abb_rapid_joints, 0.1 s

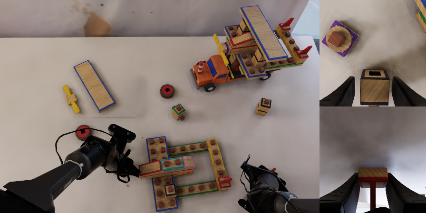R joints 46 93 -17 -75 40 -28, 221 -285 17, 49 -42 -76, 65 76 0, 31. L joints -26 93 -42 -4 32 5, 254 169 30, 15 -8 -99, -46 -89 0, 45. Camera 10 47 845, 48 0 -88, -1 -100 0
T_ROB_R: MoveAbsJ [45.8,93.5,-16.7,-75.4,40.1,-27.7], vmax, fine, tool0;
T_ROB_R: g_MoveTo 30.7;
T_ROB_L: MoveAbsJ [-25.8,93.4,-41.8,-3.6,32.5,4.7], vmax, fine, tool0;
T_ROB_L: g_MoveTo 44.8;

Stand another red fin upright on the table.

T_ROB_R: g_MoveTo 0.0;
T_ROB_L: MoveAbsJ [-26.1,93.3,-40.8,-3.6,31.3,5.5], vmax, fine, tool0;
T_ROB_L: g_MoveTo 45.6;
